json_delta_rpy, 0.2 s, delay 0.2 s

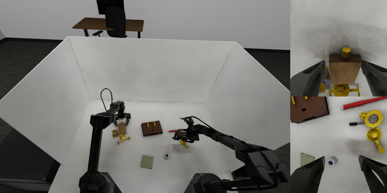R 277 -191 131, 18 34 -93, -2 -94 -34, 68. L 451 229 20, -26 3 -97, 16 -98 -7, 68. Camera -114 69 943, 70 -3 -72, -1 -100 3

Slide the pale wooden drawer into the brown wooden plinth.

{"left": {"position": {"x": 0.7, "y": -0.1, "z": -0.2}}}
